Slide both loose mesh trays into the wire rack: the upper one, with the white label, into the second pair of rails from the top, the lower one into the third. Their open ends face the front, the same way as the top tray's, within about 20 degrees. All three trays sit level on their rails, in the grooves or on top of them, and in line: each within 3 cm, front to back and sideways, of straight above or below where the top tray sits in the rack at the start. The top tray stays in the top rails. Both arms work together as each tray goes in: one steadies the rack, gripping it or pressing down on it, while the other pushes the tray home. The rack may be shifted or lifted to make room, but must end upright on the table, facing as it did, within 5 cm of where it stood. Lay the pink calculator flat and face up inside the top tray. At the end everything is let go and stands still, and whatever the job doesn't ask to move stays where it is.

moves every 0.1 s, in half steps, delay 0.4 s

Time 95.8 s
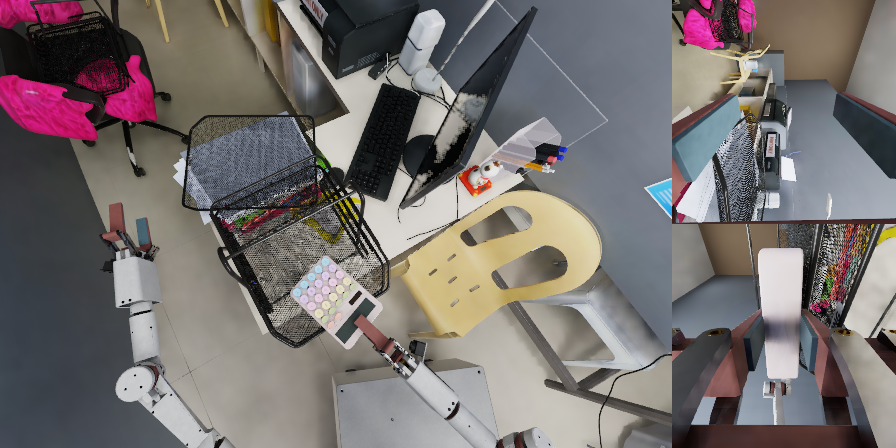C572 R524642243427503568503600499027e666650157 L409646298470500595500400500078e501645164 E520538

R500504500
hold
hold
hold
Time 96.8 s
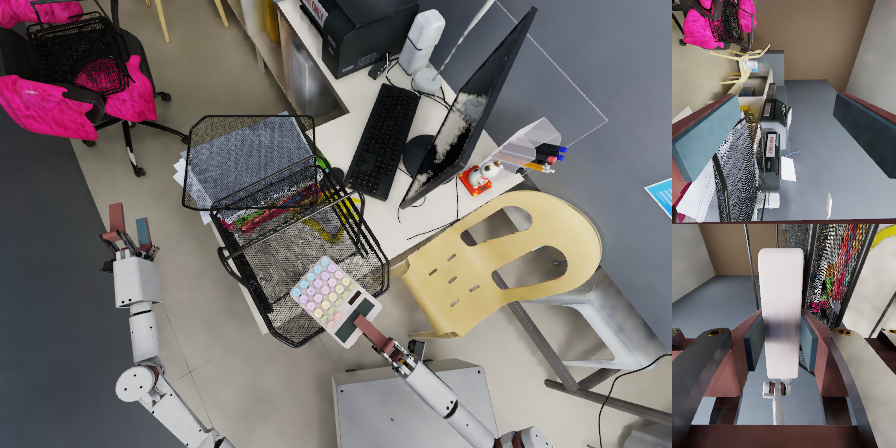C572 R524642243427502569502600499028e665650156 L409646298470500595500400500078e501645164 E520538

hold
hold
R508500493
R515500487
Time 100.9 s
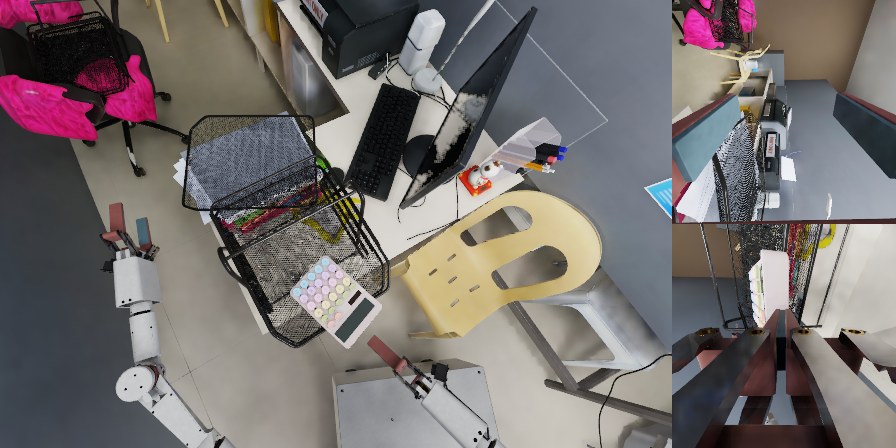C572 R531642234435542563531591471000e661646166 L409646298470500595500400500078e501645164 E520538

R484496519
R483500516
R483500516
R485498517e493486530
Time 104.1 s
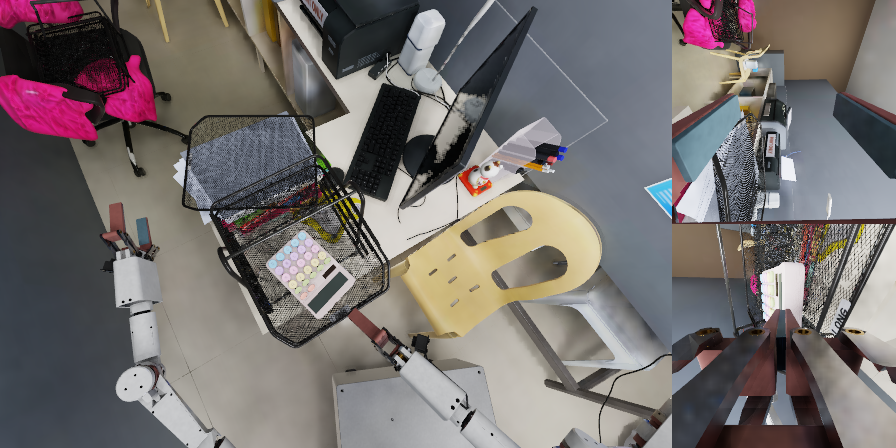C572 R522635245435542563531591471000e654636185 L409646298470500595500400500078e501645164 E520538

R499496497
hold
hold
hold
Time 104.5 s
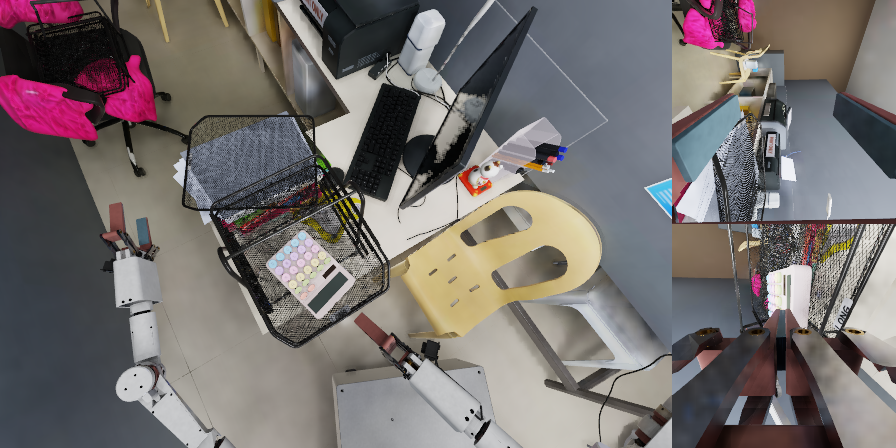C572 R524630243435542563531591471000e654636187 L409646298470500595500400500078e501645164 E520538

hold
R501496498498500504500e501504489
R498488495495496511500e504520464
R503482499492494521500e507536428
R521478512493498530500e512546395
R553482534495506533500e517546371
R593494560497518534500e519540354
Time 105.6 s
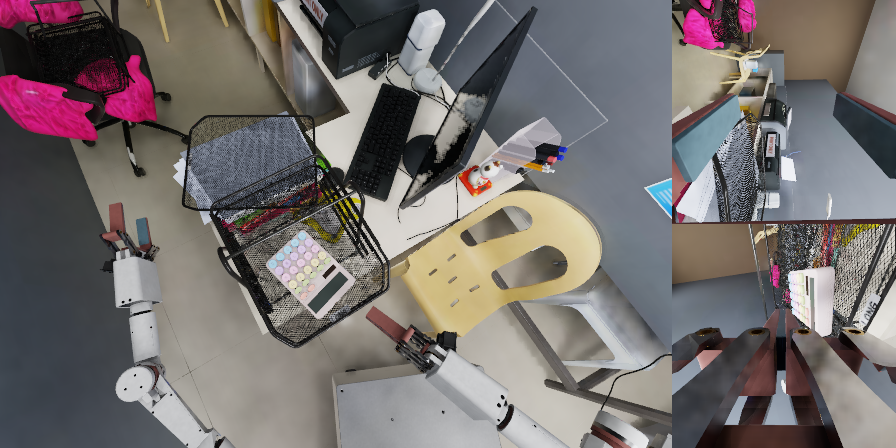C572 R533622250427524564505595469000e658645159 L409646298470500595500400500078e501645164 E520538

R659570529502532496500e515488403
R602550513500520496500e510490443
R539520503499508497500e504496478
R508506502
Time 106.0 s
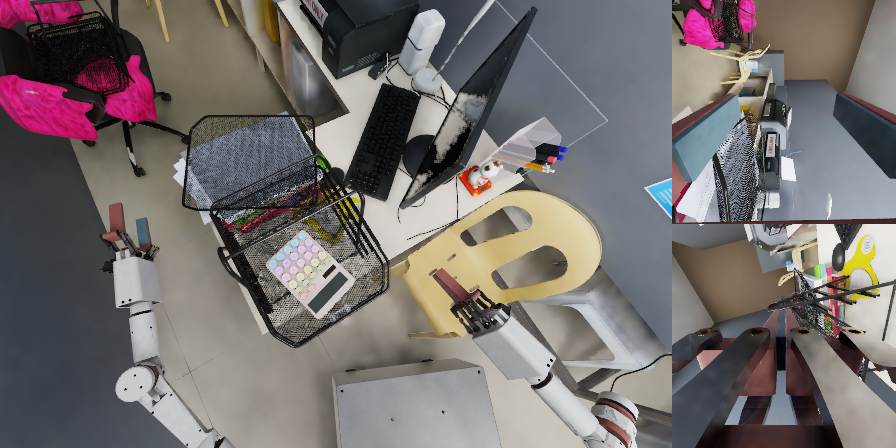C572 R570632266445515582488596475000e661648132 L409646298470500595500400500078e501645164 E520538

R500500500
hold
hold
R500502500e506502501
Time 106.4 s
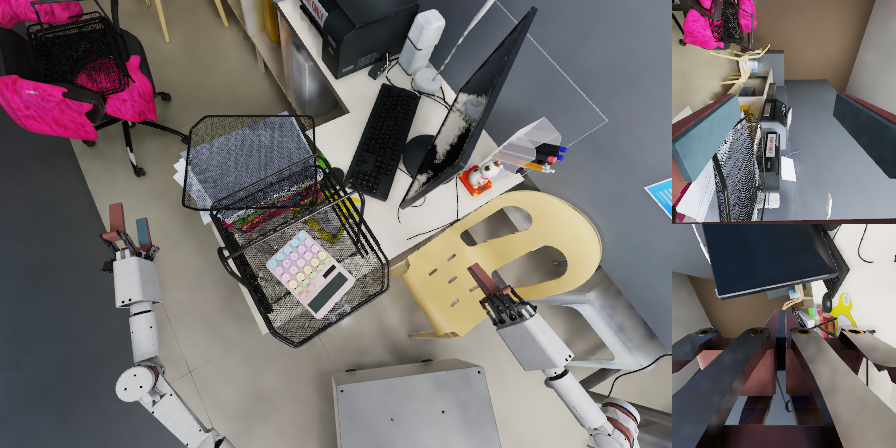C572 R584639268453516587488596476000e663647122 L409646298470500595500400500078e501645164 E520538

R498510499504500502500e516506503
R496522498506498501500e529510505
R496538494508496502500e541514506
R502550492511496501500e554516508
R510566489511498501500e564516510
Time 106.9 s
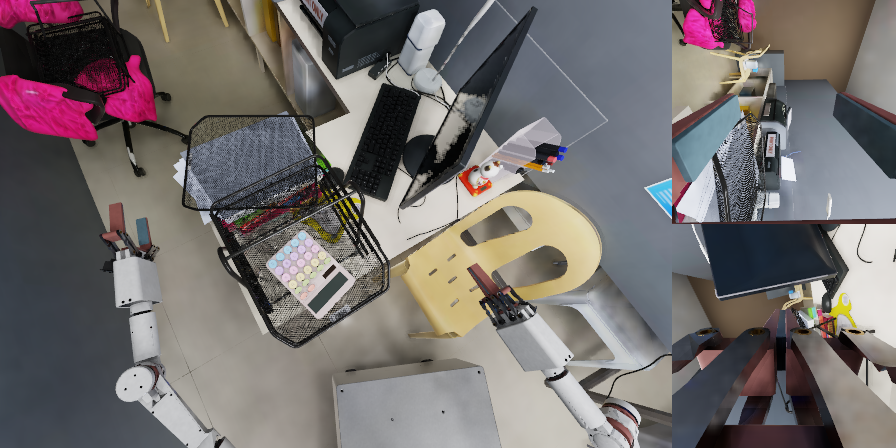C572 R584639268454514587487596477000e665647122 L409646298470500595500400500078e501645164 E520538

R522576486511498501500e572516512
R536588484512496499500e582514514
R555596482512498499500e588512515
R573602482512500499500e592508517
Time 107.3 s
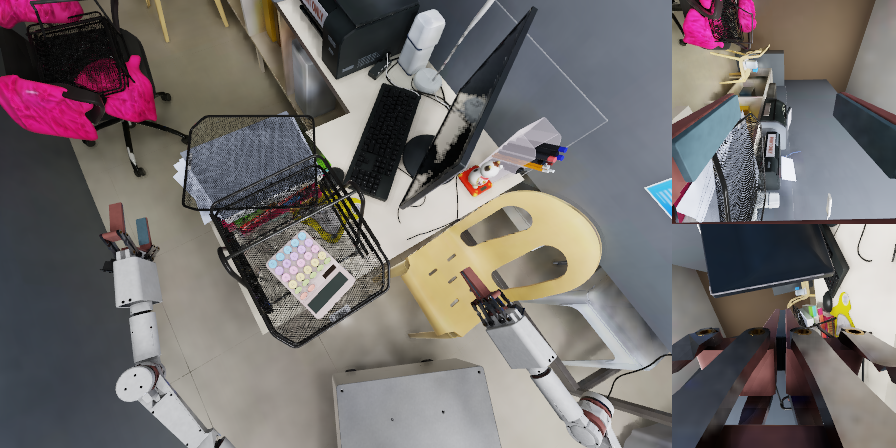C572 R584647267452508587485597483000e673650124 L409646298470500595500400500078e501645164 E520538

R594606480510502498500e593504518
R611600480511504496500e594498516
R628594481513504495500e592494515
R637586481512504494500e590490516
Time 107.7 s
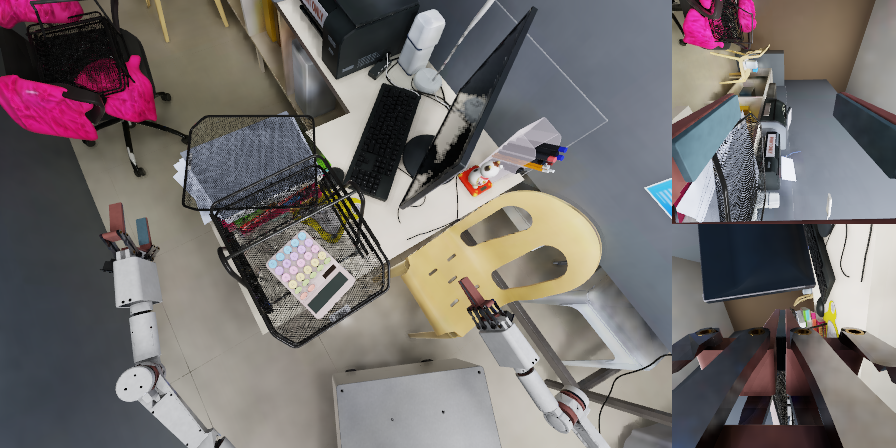C572 R595667263451498587484598493000e692653127 L409646298470500595500400500078e501645164 E520538

R645572480512506494500e586486514
R645558480512506493500e578484513
R637546481511506492500e568482510
R623532483511504492500e558482508
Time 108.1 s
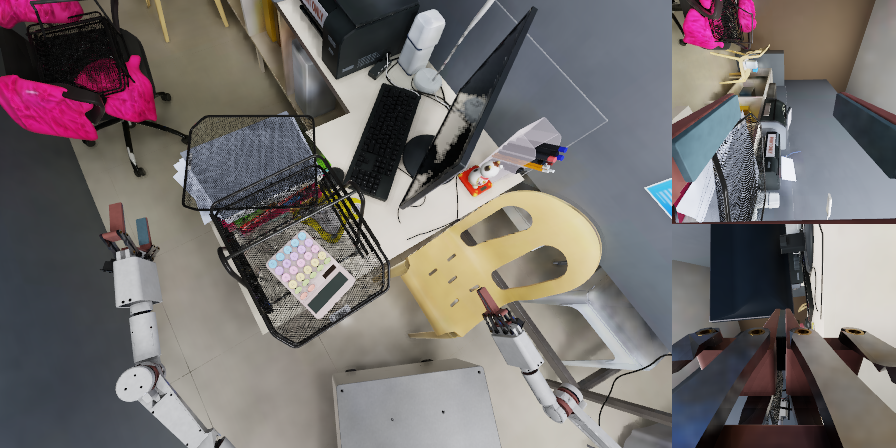C572 R617684259453492588485599502000e709652130 L409646298470500595500400500078e501645164 E520538

R602522486510504494500e547484509
R577512492506504496500e534488507
R545506495e521492503
R517502497e507496499
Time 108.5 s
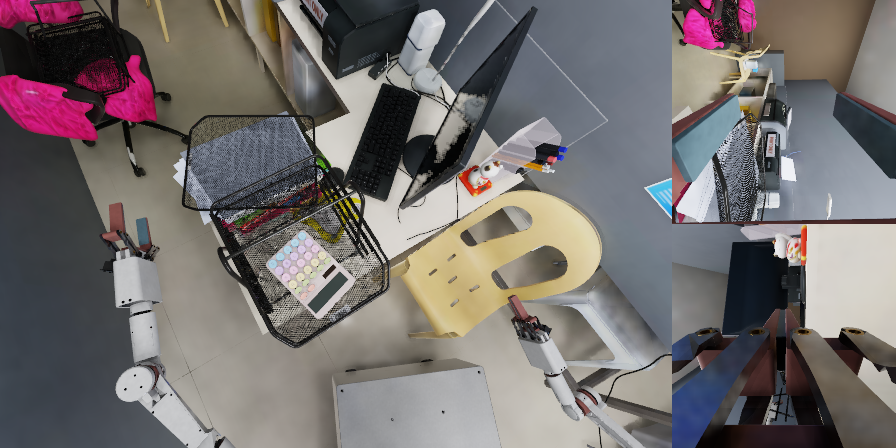C572 R649695255457485589491599512000e725649132 L409646298470500595500400500078e501645164 E520538

hold
hold
hold
hold
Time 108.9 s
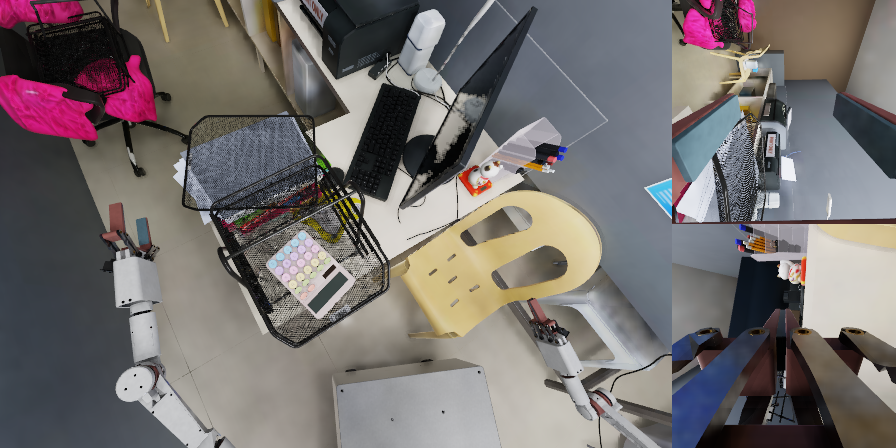C572 R660697254458483589493599515000e730647133 L409646298470500595500400500078e500645164 E520538

B501504499
B503509499
B505513499
B506517499
B507518499
B507519499
B508519500
B508519500
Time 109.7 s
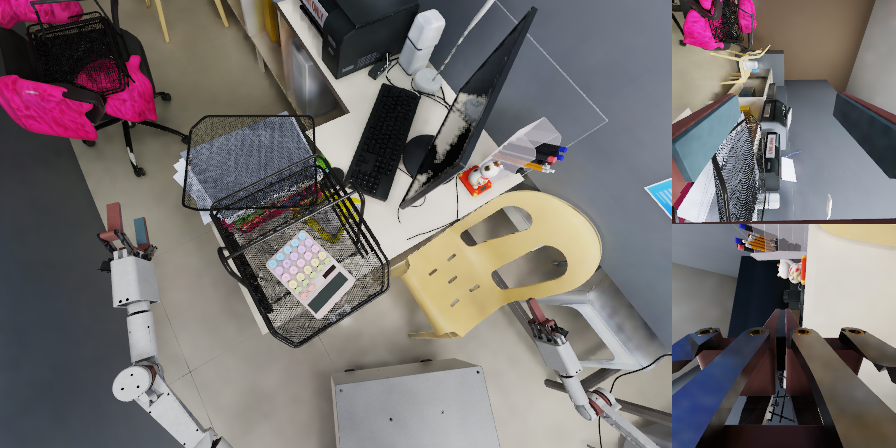C572 R657697254458483589492599515000e729647134 L407646298470500595500400500078e498645164 E520538

B508519499
B507519499
B507518499
B507518499
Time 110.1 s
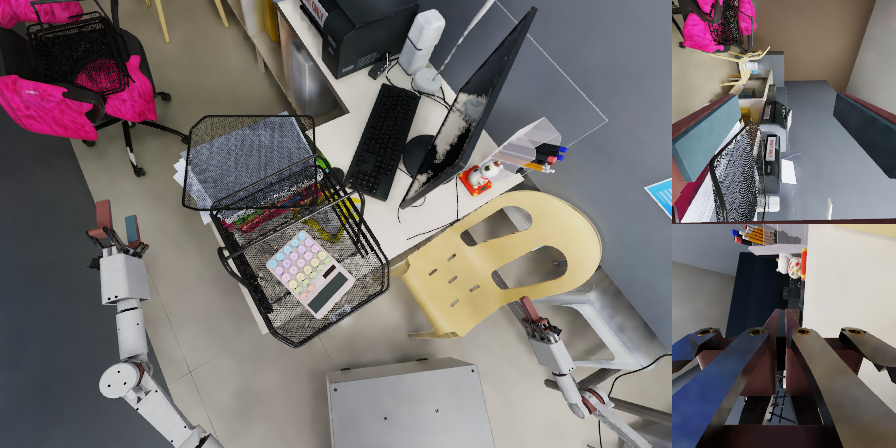C572 R653697255458483589492599515000e724647135 L402646300470500595500400500078e493645165 E520538

B507518499
B507519499
B508519499
B508519499
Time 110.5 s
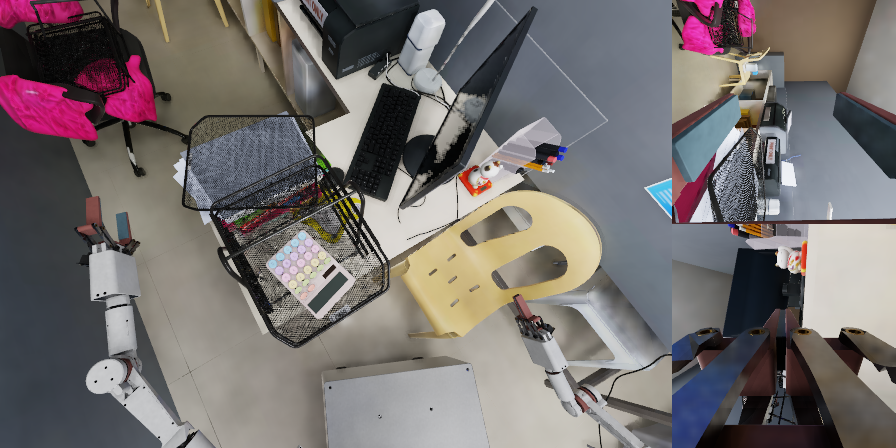C572 R648697257458483589493599515000e719647136 L397646301470500595500400500078e489645167 E520538

B508519499
B507519499
B507519499
B507519499
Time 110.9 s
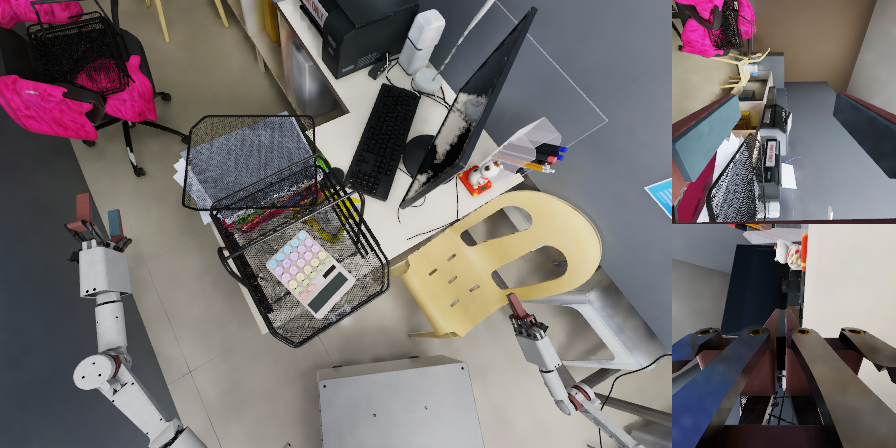C572 R643697258458483589493599515000e714647137 L393646303470500596500400500078e484645168 E520538

B507518498
B508518498
B508518499
B508519499
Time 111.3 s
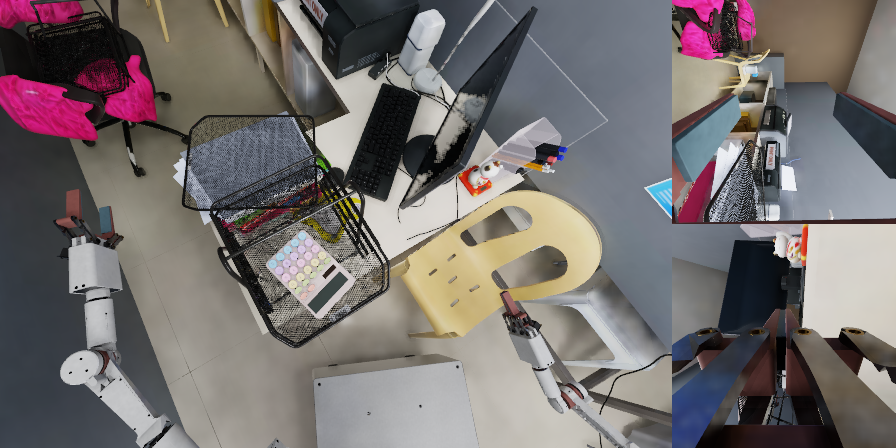C572 R638697259458483589493599515000e709647138 L388646304471500596500400500078e479645170 E520538

B507519499
B507519499
B507519499
B507519499
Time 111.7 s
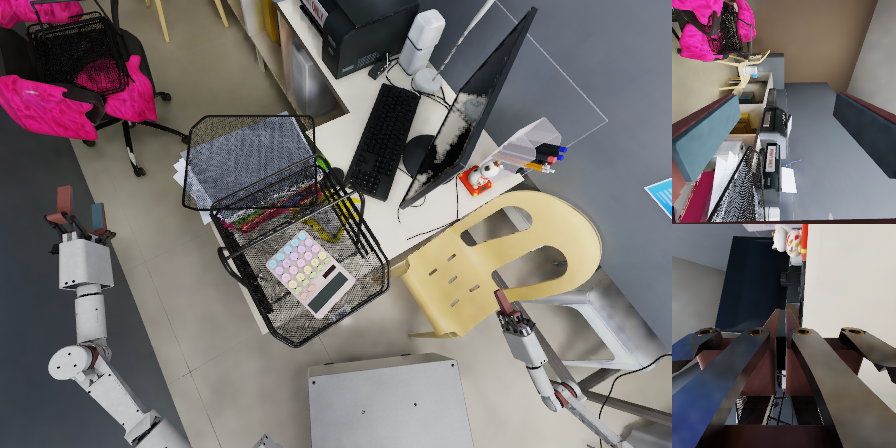C572 R634697260458483589493599515000e704647139 L384646306471500596500400500078e474645171 E520538

B508519499
B508519499
B508519499
B507518499
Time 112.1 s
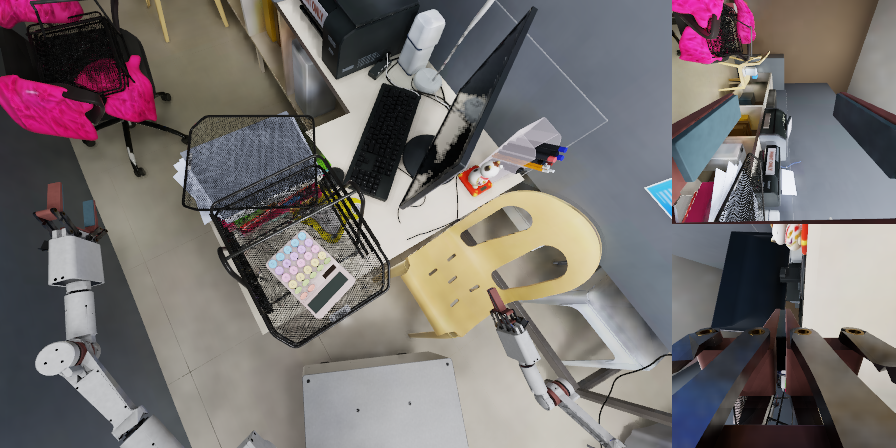C572 R629697261459483589493599515000e699647140 L379646308471500596500400500078e469645173 E520538

B507518499
B507518499
B507519498
B508519498
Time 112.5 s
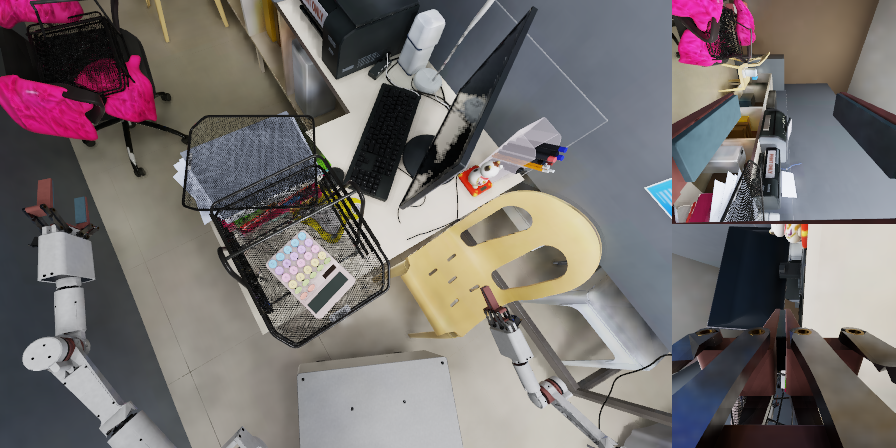C572 R625697262459483590493599515000e695647141 L375646309471500596500400500078e465645174 E520538

B508519499
B508519499
B507519499
B507519499
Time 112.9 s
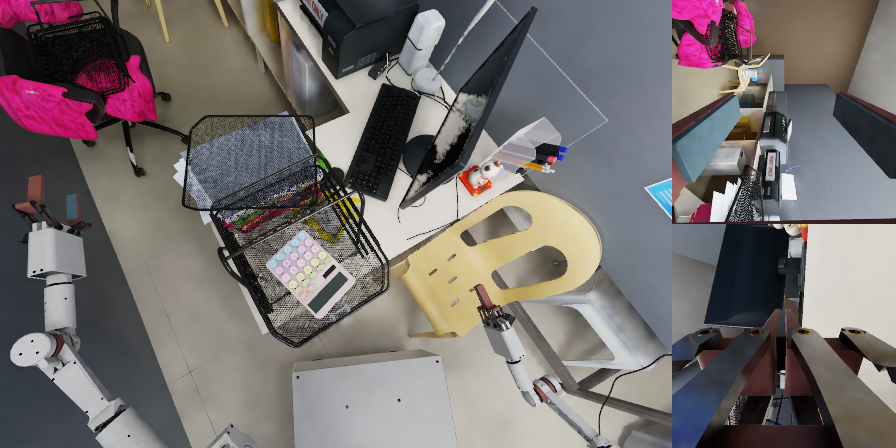C572 R620697264459483590493599515000e690647143 L370646311471500596500400500078e460645176 E520538

B507519499
B507518499
B507518499
B507518499
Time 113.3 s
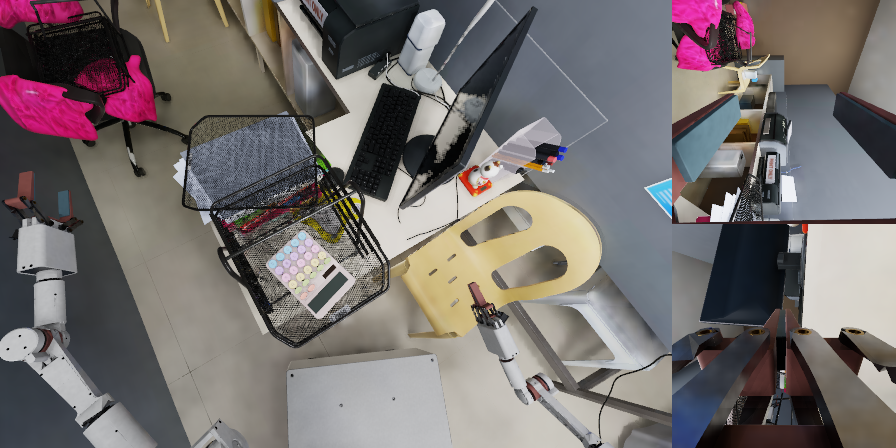C572 R615697265459483590493599515000e685647144 L366646313471500596500400500078e455645177 E520538

B508519498
B508519498
B508519499
B507519499
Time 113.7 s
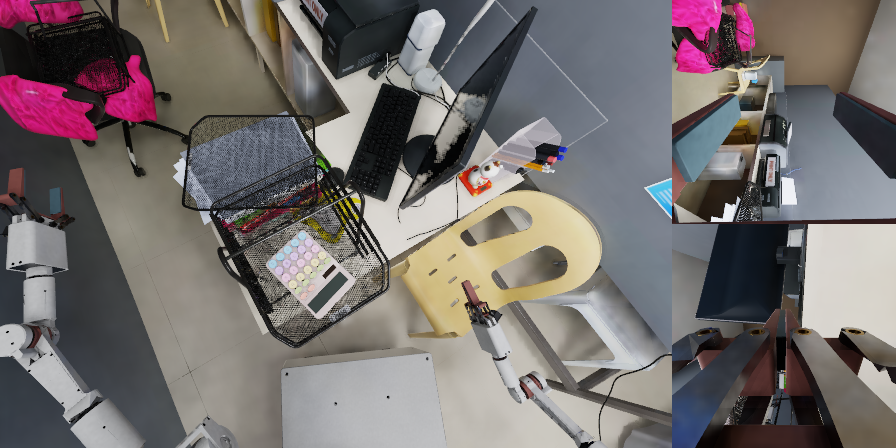C572 R611697266459483590493599515000e680647145 L361646314472500596500400500078e450645179 E520538

B507519499
B507519499
B507519499
B508518499
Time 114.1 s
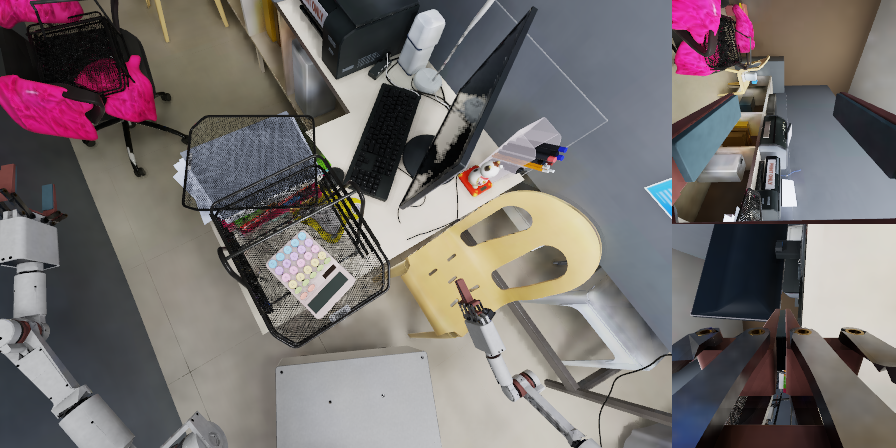C572 R607697267459483590493599515000e676647146 L357646316472500596500400500078e446645180 E520538

B508518499
B508518499
B507519499
B507519499
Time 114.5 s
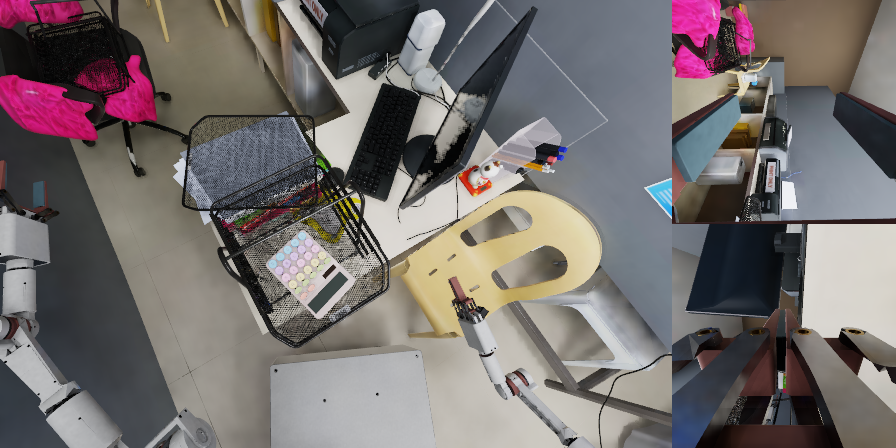C572 R602697269459483590493599515000e670647147 L352646318472500596500400500078e441645182 E520538

B507519499
B507519499
B507519499
B507519499
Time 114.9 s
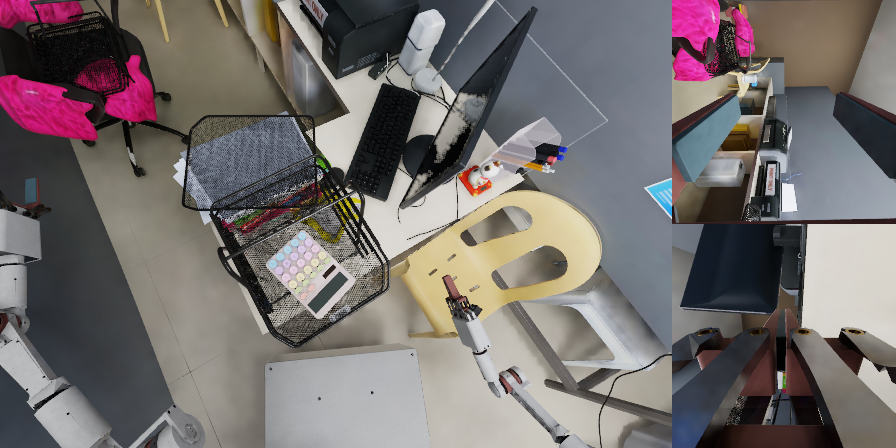C572 R598697270460483590493599515000e666647148 L348646319472500596500400500078e437645183 E520538

B508519499
B508518498
B508518498
B507518499
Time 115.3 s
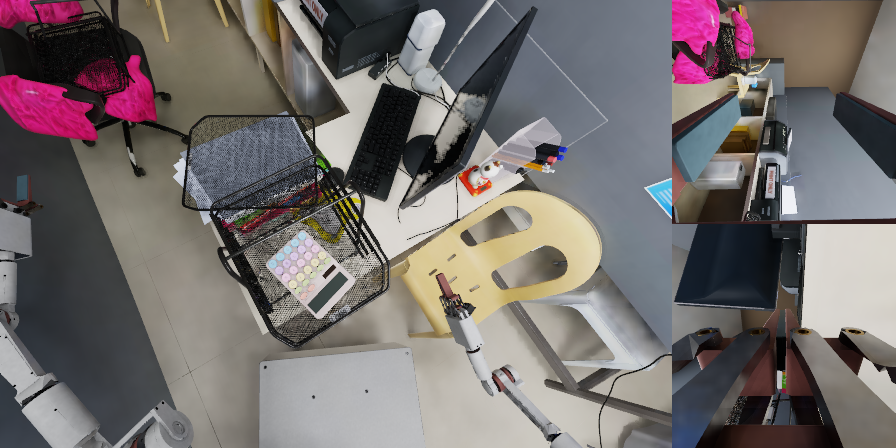C572 R593697271460483590493599515000e661647149 L344646321472500596500400500078e432645185 E520538

B507519499
B507519499
B506514499
B504509499
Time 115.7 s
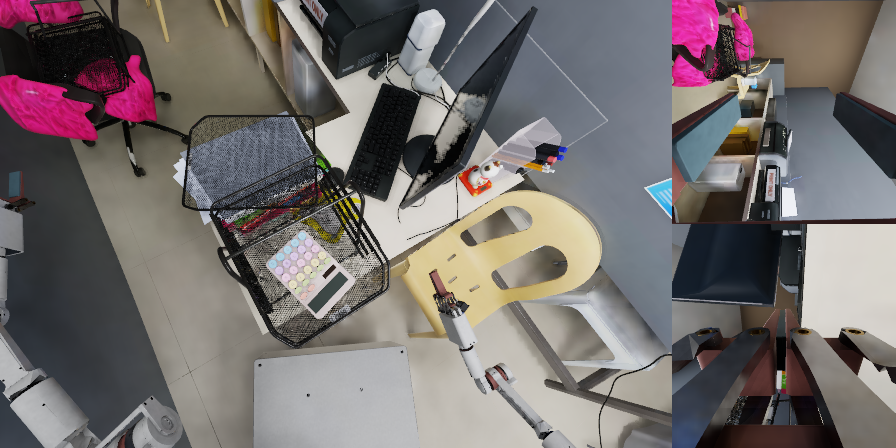C572 R588697273460483590493599515000e656647150 L339646323473500596500400500078e426645187 E520538

B502505500
hold
hold
hold
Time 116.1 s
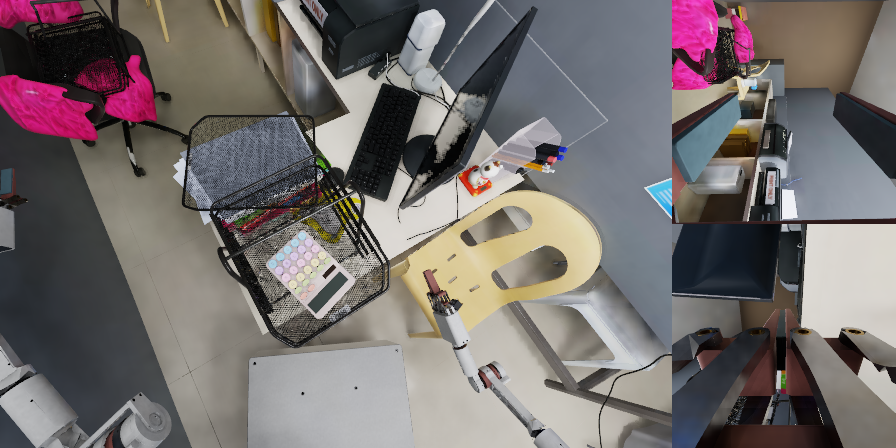C572 R584697274460483590493599515000e652647151 L335646325473500596500400500078e423645188 E520538

hold
L514496513497506501500e496498505
L555492544495518502500e488492517
L607486580493534506500e480484530
L657484605489550510500e469476545
L693486607483562514500e460466557
L714496590476568520500e455458563
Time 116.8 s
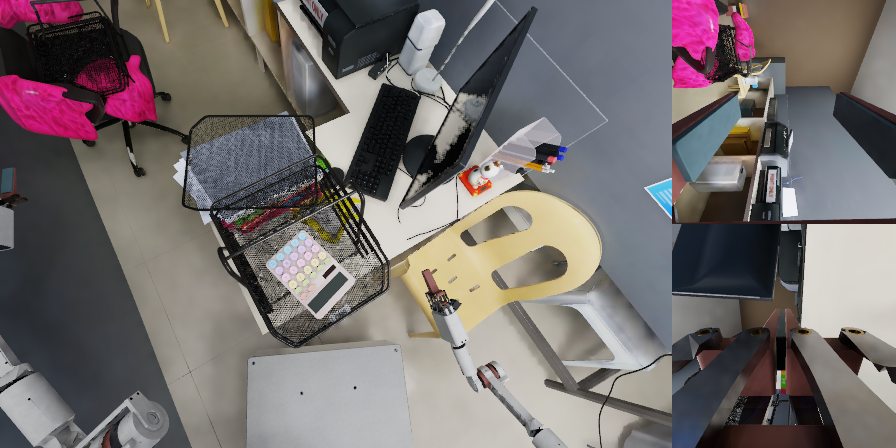C572 R583697274460483590493599515000e651647151 L338646328478502597501400502078e421644191 E520538

L716512561469572526500e452450568
L702530524463572529500e450442570
L664544485459568534500e449436567
L620558452454562539500e450434563
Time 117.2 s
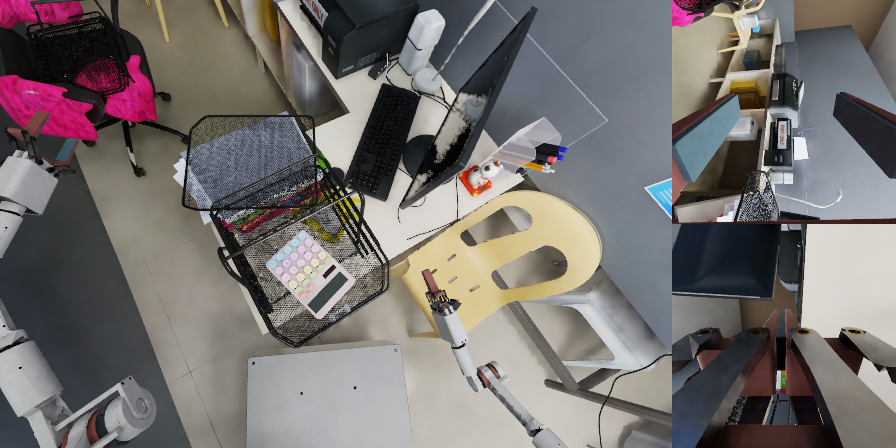C572 R583697274460483590493599515000e651647151 L373645347515512598511401511078e415639199 E520538

L566558431452552540500e454432559
L523554418452544540500e459434552
L488540418457534538500e464438541
L469526427464524532500e471450531
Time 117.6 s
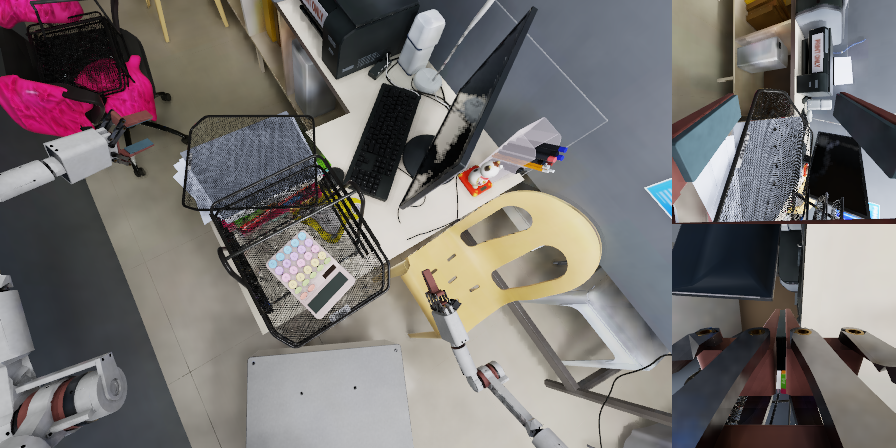C572 R583697274460483590493599515000e651647151 L413654348554546570542413525078e405627212 E520538

L463516444473516525500e480462522
L475506467485508515500e488478512
L490500489495502507500e496492505
hold
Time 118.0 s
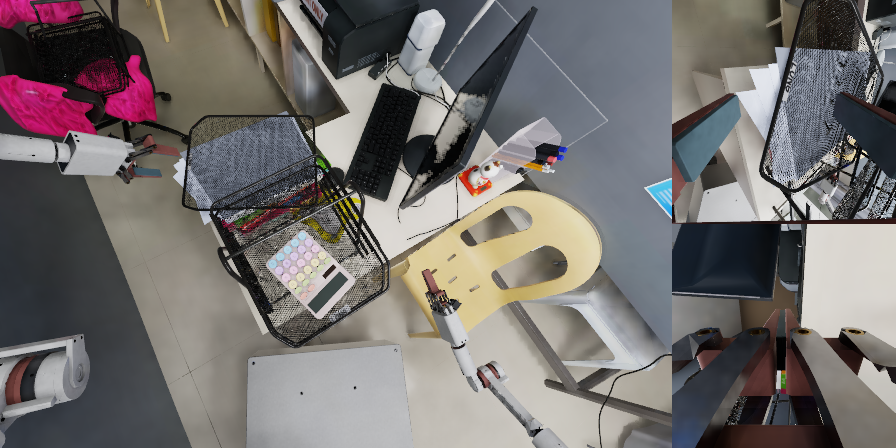C572 R584697274460483590493599515000e651647151 L416665329551582528574442534078e397614222 E520538

hold
hold
hold
L505510502
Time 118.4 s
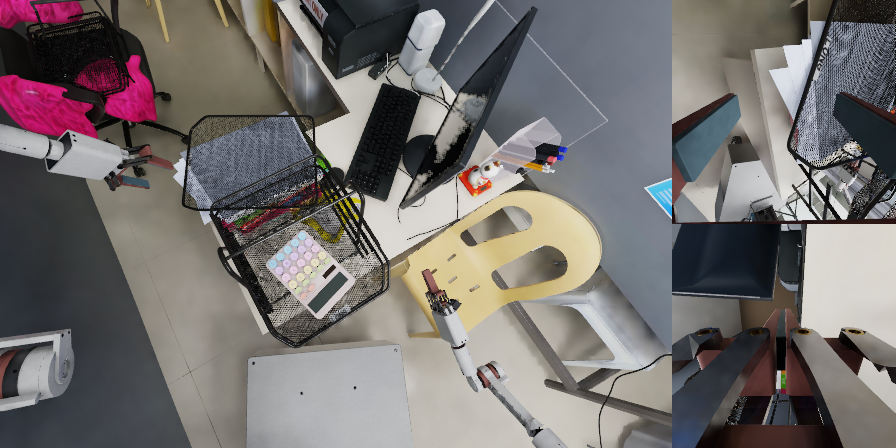C572 R584697274460483590493599515000e651647151 L413666325546586520579450535078e395611225 E520538

L512518507
L516520509
L516522507
L515522506
L515520506
L515522506
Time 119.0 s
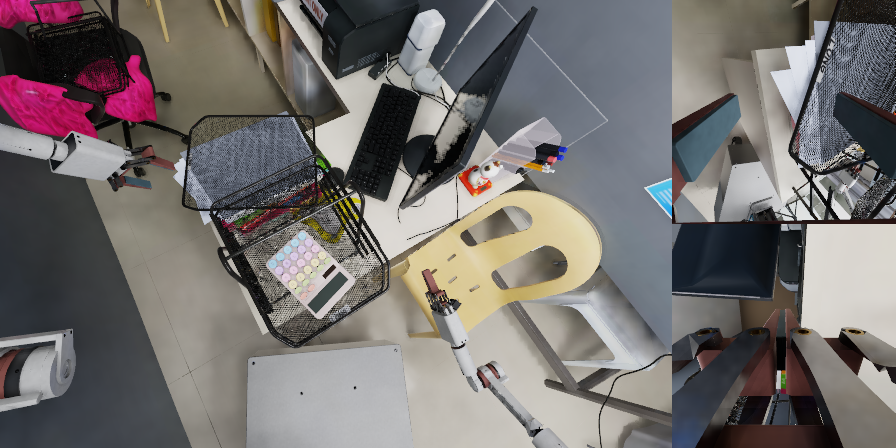C572 R583697274460483590493599515000e651647151 L414669326546587520579450536078e396611225 E520538

L516522507
L516520507
L515520506
L511518505
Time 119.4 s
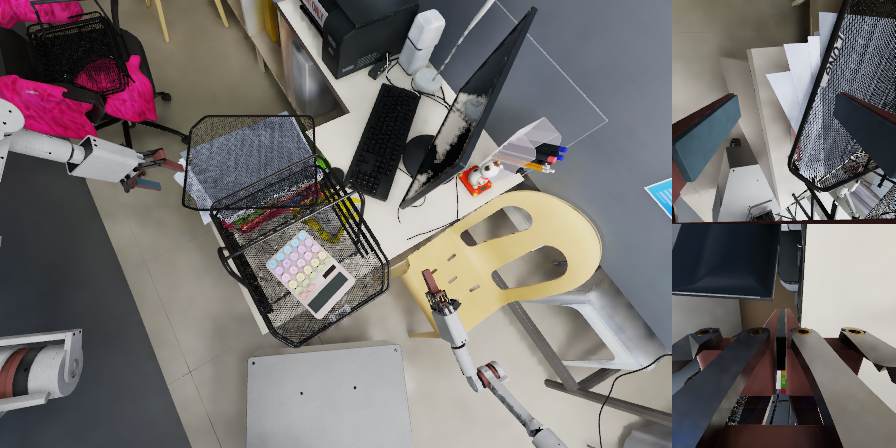C572 R583697274460483590493599515000e651647151 L416673327546587520579450536078e397611226 E520538

L509516504
L505512502
L502508501
L500508500
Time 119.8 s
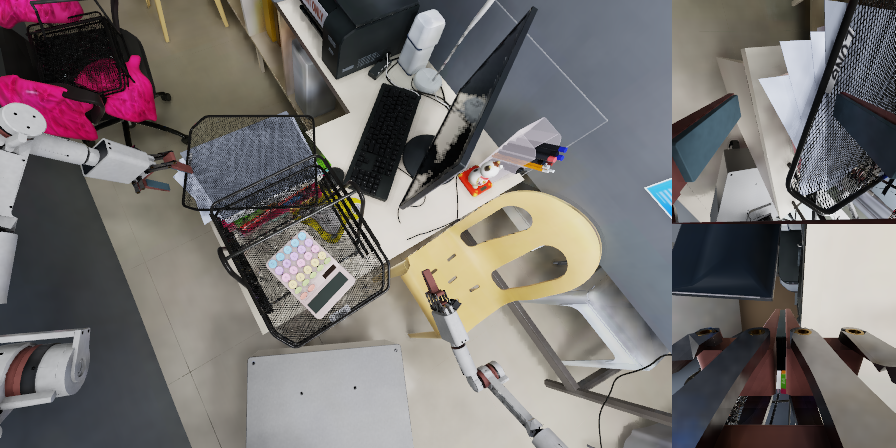C572 R583697274460483590493599515000e651647151 L420679328546587520579450536078e400611227 E520538

L500508500
L498506499
L496504498
L487502499
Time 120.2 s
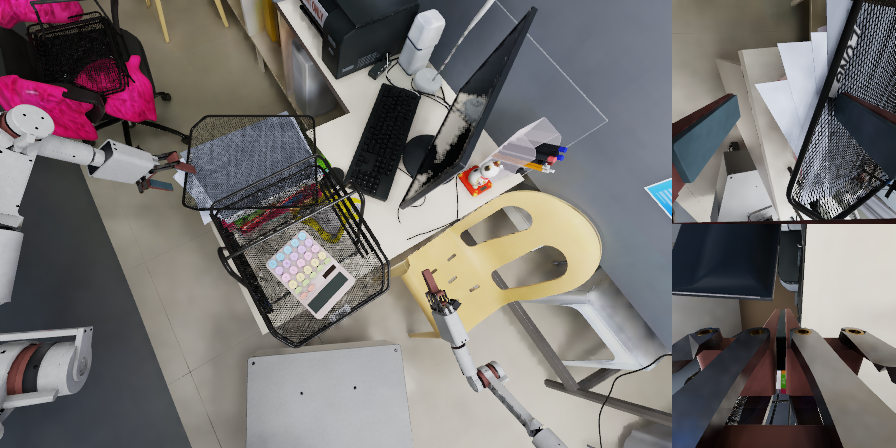C572 R583697274460483590493599515000e651647151 L420680329546587521579450535080e400611227 E520538

L481502498
L477502497
L473502497
L472500499
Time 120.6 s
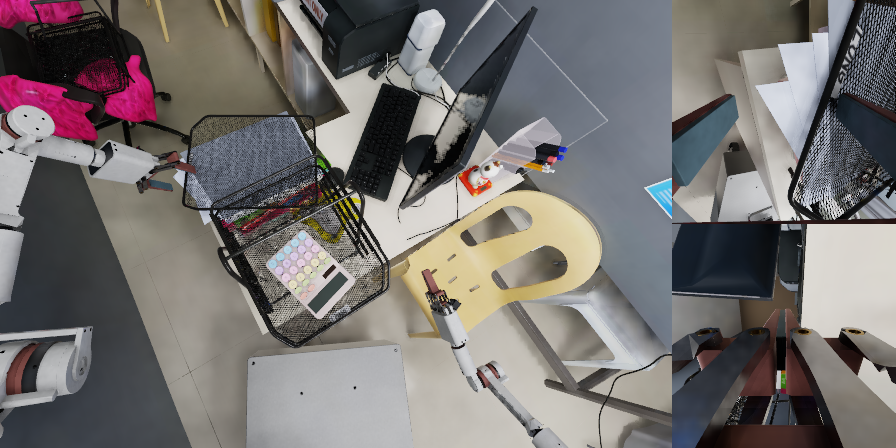C572 R583697274460483590493599515000e651647151 L420680330546586521579449535081e400610227 E520538

L470500498
L471502496
L473502497
L472500499
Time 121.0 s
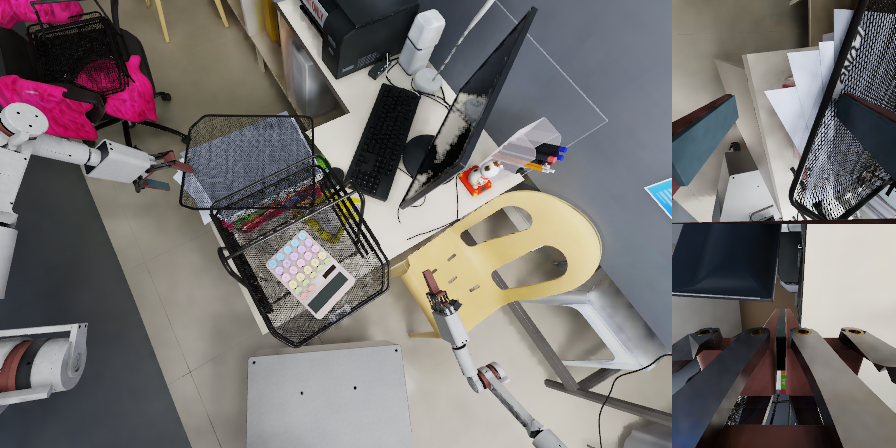C572 R584697273461483590493599515000e651647151 L417680330547586520579449534081e399609228 E520538

L472500499
L484502497
L486502498
L481502498
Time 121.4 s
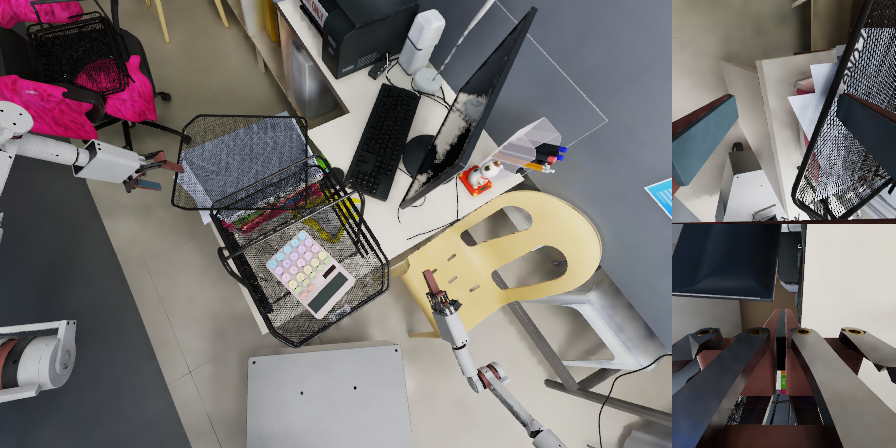C572 R584697273461483590493599515000e651647151 L411680330547586520579449534081e396607229 E520538

L481500498
L483500499
L485500500
L486500498
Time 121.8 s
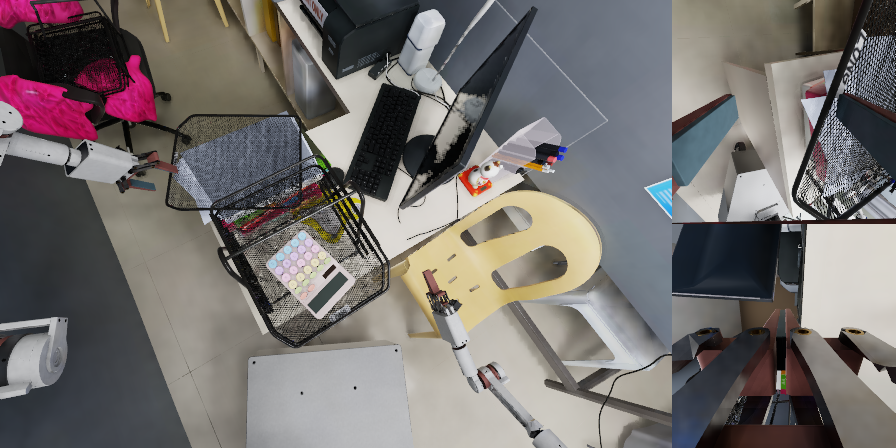C572 R584697273461483590493599515000e651647151 L408680329547586520579449534081e395605229 E520538

L487500499
L489500500
L489500500
L490500498
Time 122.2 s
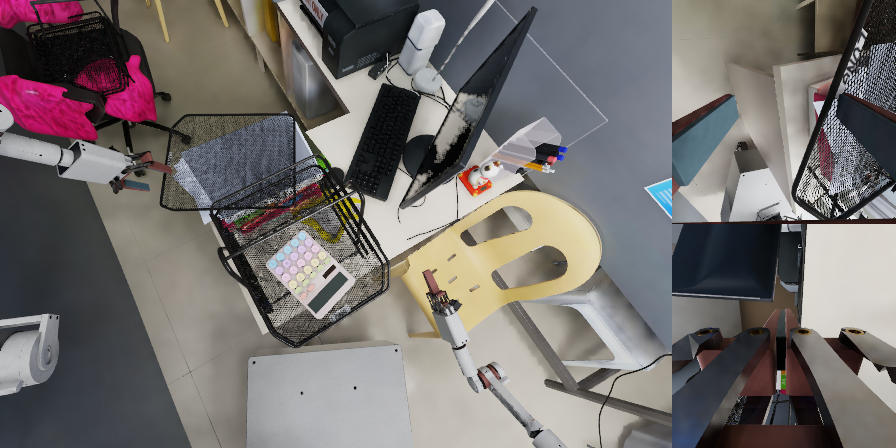C572 R584697273461483590493599515000e651647151 L405680329546586520579449534081e393603230 E520538

L490500498
L492500499
L492500499
L494500499
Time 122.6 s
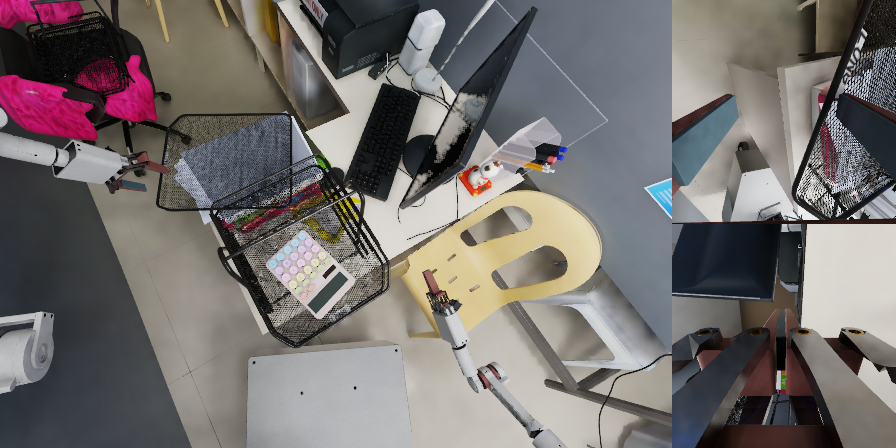C572 R584697273461483590493599515000e651647151 L403681329546586520579450534081e393602230 E520538

L496500500
L496500500
L494500499
L494500499
